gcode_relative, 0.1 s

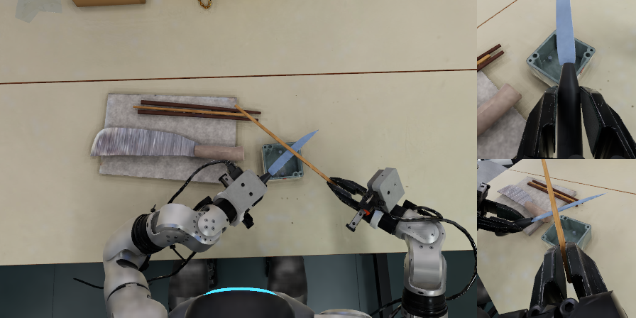R 230 -172 132, 56 73 -39, 79 -61 -1, 6. L 236 -38 90, 52 -60 -61, -76 -65 -2, 20. Camera 148 4 850, 18 0 -98, -1 -100 0

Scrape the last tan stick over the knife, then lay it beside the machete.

T1 G91 G1 X0.0 Y0.5 Z-6.0 A-0.1 B0.2 C0.0 S2.7
T2 G91 G1 X0.0 Y0.0 Z0.0 A0.0 B0.0 C0.0 S0.0
